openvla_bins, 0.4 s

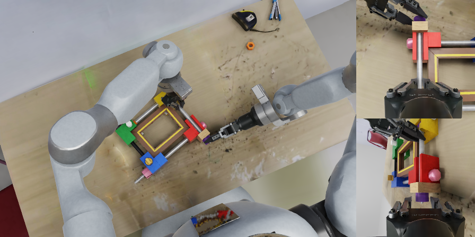R 104 72 1205, -81 43 40, 39 -13 91, 42. L 7 -35 1231, 17 41 90, -76 63 -14, 13. Camera 1239, 0 -22 -98

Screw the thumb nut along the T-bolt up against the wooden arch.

127 130 127 163 169 120 108 128 128 128 128 128 128 0
